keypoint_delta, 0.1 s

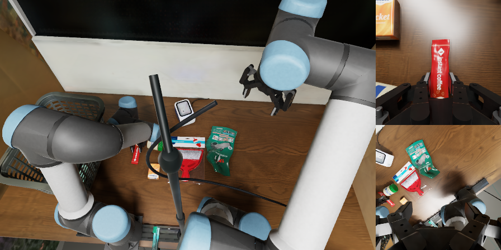R 210 505 412, 0 100 0, 72 0 -69, 85. L -253 1054 551, 1 95 -30, -100 2 4, 28. Camera 1081, 1 83 55, 100 -1 0

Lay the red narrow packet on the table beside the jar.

R500500500 L500502499483500501517500500
